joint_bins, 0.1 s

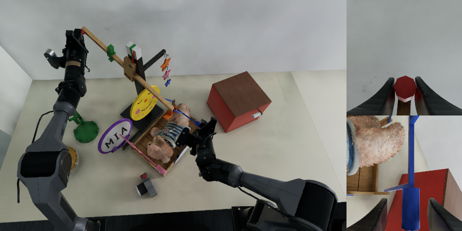R joints 55 83 -43 -77 47 45, 322 -138 199, 83 -10 -55, 46 -44 77, 40. L joints -3 110 -95 -9 -21 -75, 616 290 401, 99 2 12, -12 -12 99, 18. Camera -3 4 895, 48 -5 -88, -7 -100 2

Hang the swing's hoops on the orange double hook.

138 119 128 139 137 122 103 128 128 128 128 128 128 0
